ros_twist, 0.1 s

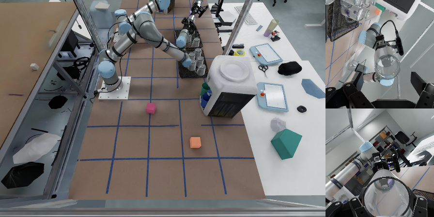R 669 176 261, 34 94 -1, 69 -26 -67, 73. L 693 259 261, -34 -94 0, 44 -16 89, 87. Camera 432 -1123 1004, -2 48 -88, 100 0 -2

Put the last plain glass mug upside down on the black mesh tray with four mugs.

right_twist: {linear: {x: -0.004, y: 0.003, z: -0.003}, angular: {x: 0.00, y: 0.00, z: 0.00}}
right_gripper: {position: 0.033}
left_twist: {linear: {x: 0.000, y: 0.000, z: 0.000}, angular: {x: 0.00, y: 0.00, z: 0.00}}
left_gripper: {position: 0.087}
